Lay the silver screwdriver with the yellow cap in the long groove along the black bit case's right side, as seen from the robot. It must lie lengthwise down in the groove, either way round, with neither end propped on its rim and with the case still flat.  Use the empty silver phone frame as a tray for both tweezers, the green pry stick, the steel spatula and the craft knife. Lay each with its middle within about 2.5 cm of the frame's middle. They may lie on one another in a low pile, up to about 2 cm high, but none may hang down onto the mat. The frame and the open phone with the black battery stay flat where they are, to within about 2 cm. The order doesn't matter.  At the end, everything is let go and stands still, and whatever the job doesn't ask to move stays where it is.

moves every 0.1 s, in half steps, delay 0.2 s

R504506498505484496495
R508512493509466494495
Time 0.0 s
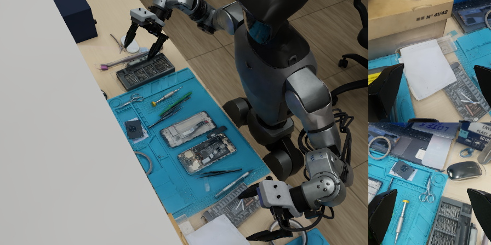C554 R466675433451560437423503563082e520670469 L531678313420559494490497599082e586676339

R513520490514444491493
R515522486516434489495
R518526486522422491492e477438520
R522530484523414493494e466436512
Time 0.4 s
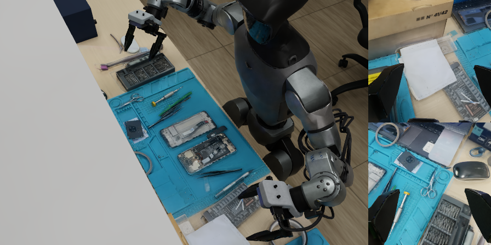C554 R467677433466566433411501546076e519666471 L531678313420559494490497599082e586676339

R526534482524404495492
R523534483524400498494
R527540488528394503492
R530544490528392506494
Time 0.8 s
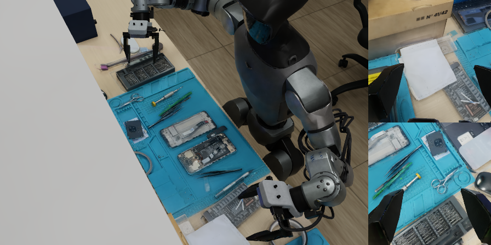C554 R470683431503578438400500495066e512655472 L531678313420559494490497599082e586676339

R530546493526390512492
R531550499528390513495
R530552503526392519492
R525552507523392525494
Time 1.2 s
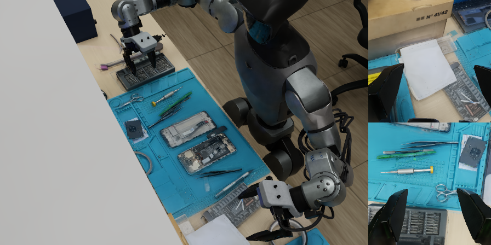C554 R473688426529589464426497433056e501644465 L531678313420559494490497599082e586676339

R522546501515394529492
R512534494509394534495
R508526489501400536495
R505522484495404534500e493496490
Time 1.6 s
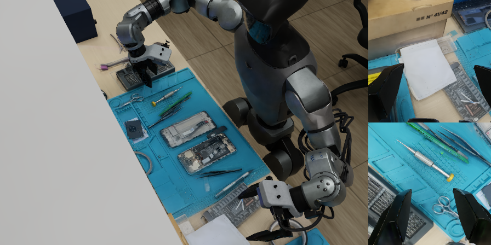C554 R478697428529596497482502402047e496645459 L531678313420559494490497599082e586676339

R502520484490416530500e496494495
R502520487491422526500
R506518489490434520500
R501510486487442518500
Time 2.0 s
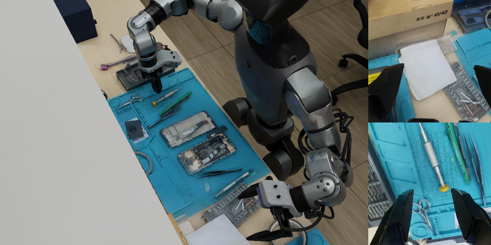C554 R480702426510599505536501407043e495646458 L531678313420559494490497599082e586676339

R495500486490466513500
R491494488494484508500
R493492490495496504500
R496492489
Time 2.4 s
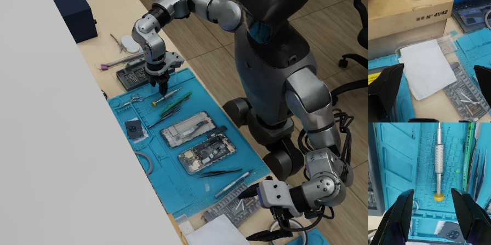C554 R481706425501600503562502422043e496649459 L531678313420559494490497599082e586676339

R494492491
R496492492
R496494492
R498496493
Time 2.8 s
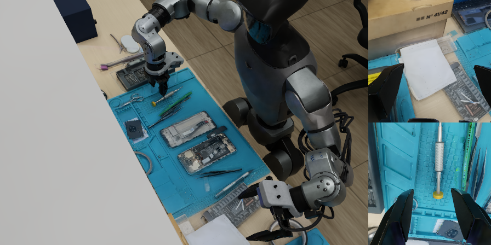C554 R480705425500600502563502422043e496649459 L531678313420559494490497599082e586676339

R498496496
R500498497
hold
hold
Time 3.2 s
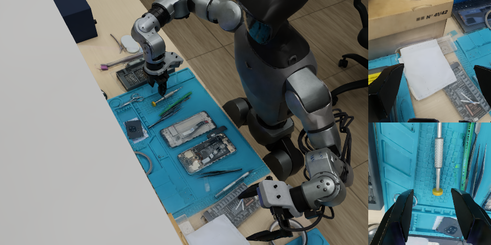C554 R480705424499600501563501423043e496649458 L531678313420559494490497599082e586676339

hold
R506510495501500498476
R510518490501498498476
R512534491503496500486
R508544496
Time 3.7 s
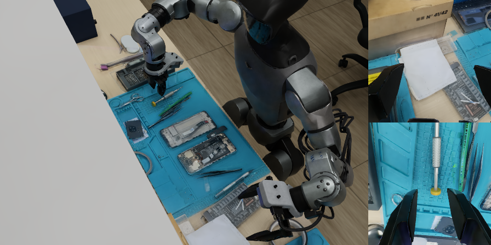C554 R480705423500600500563500423028e496650458 L531678313420559494490497599082e586676339

R500544503
R495534504
R494524505
R495518504
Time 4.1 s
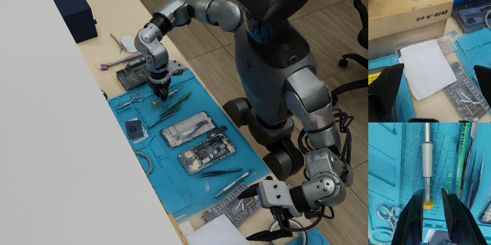C554 R483712422501600501565500424020e496654457 L531678313420559494490497599082e586676339

R495510504e497494500
R496506505e497490500
R498506506502498501481
R502506504502498501481
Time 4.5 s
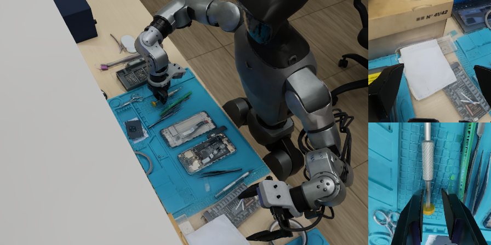C554 R482714421501600500564499423020e496655456 L531678313420559494490497599082e586676339

R499504504502498501492
R499504504
R499504504
R499504504
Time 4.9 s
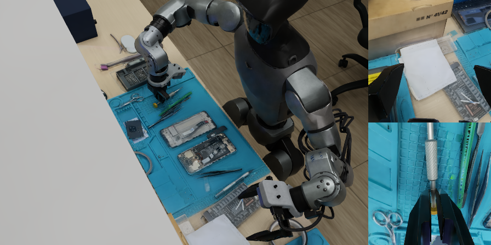C554 R482714421501600499565499424006e496655456 L531678313420559494490497599082e586676339

R499502504
R499502504
R499504504
R499502504
R499488504
R499474504
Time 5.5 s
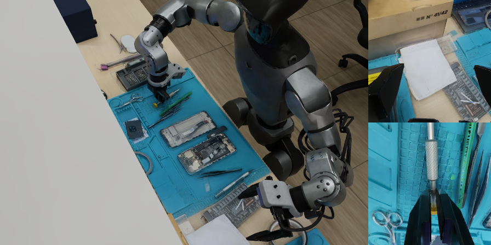C554 R482714421501600499565499424006e496654457 L531678313420559494490497599082e586676339

R492446517502504501496
R489426524497506498496
R464442571497512498496
R447470600495514496496
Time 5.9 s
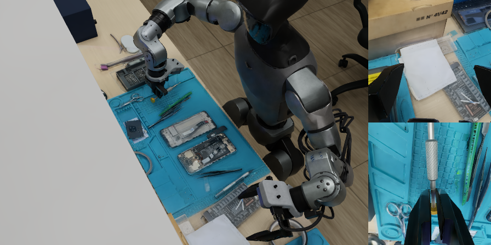C554 R480709425498600502563503423006e496651458 L531678313420559494490497599082e586676339

R426486624499518502496
R418486628504520505496
R427486613505518506496
R438494601506514505496
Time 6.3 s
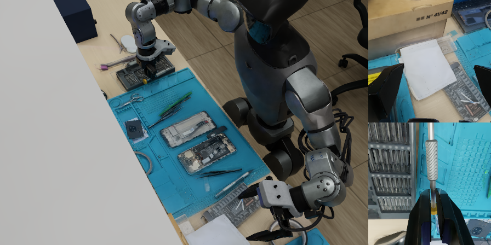C554 R473704440503600498557497418006e498646462 L531678313420559494490497599082e586676339

R464500571504508501496
R484510561505508496496
R501512541506506495496
R499504527504504498496
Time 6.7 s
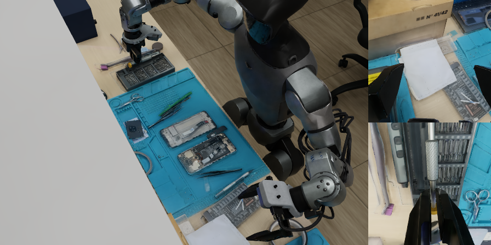C554 R462702453499600498552499414006e498639462 L531678313420559494490497599082e586676339

R499500514
R496496509
R496496509
R497496508
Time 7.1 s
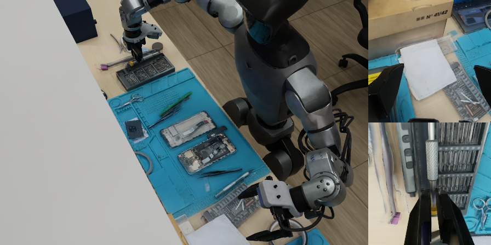C554 R462704456502600499551499414006e498638461 L531678313420559494490497599082e586676339

R496498505
hold
hold
hold
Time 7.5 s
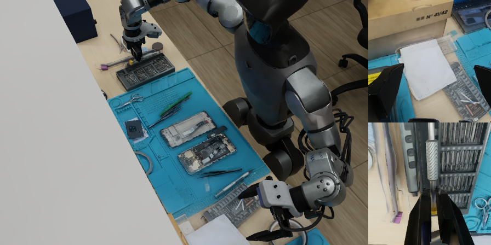C554 R462703457501600500550500413006e498638461 L531678313420559494490497599082e586676339

hold
R497508500
R492516501500502500496
R492526501
R493530502
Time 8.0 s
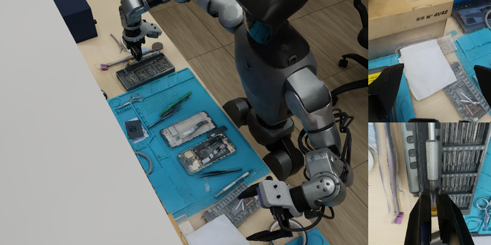C554 R462704457501600500550500413006e497638461 L531678313420559494490497599082e586676339

R498528503
R500524503
R502516501e495496494
R502512501e496492492
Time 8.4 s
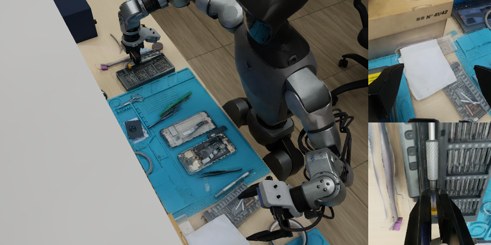C554 R460708457501600501550500413006e496640459 L531678313420559494490497599082e586676339

R506510502
R508510509
R504504501500502500514
R503502500500502500505
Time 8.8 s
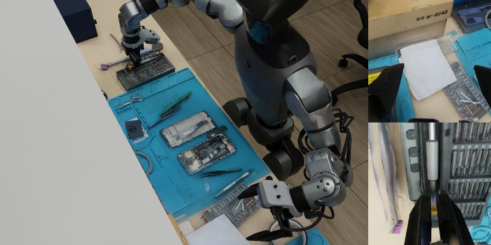C554 R460710458500600501550501413006e495640458 L531678313420559494490497599082e586676339

hold
Re496492495
R504502498e496492495
R503502502
